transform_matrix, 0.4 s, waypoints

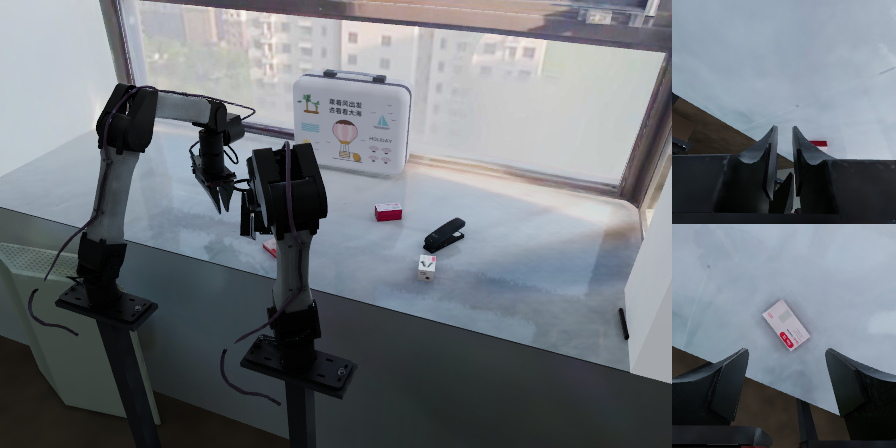R 287 -34 72, 66 29 -69, 39 -92 -2, 86. L 356 153 64, -5 2 -100, 82 -58 -5, 16. Camera -645 -562 794, 78 31 -55, 37 -93 0
right matrix: 0.646 0.388 0.658 0.287 0.254 -0.921 0.295 -0.034 0.720 -0.024 -0.693 0.072; gripper: 0.086
left matrix: 0.576 0.816 -0.053 0.356 0.817 -0.576 0.017 0.153 -0.016 -0.053 -0.998 0.064; gripper: 0.016

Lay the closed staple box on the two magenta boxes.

right matrix: 0.740 -0.061 0.669 0.295 -0.037 -0.998 -0.050 -0.038 0.671 0.013 -0.741 0.067; gripper: 0.087
left matrix: 0.595 0.803 -0.040 0.352 0.804 -0.594 0.028 0.164 -0.001 -0.049 -0.999 0.075
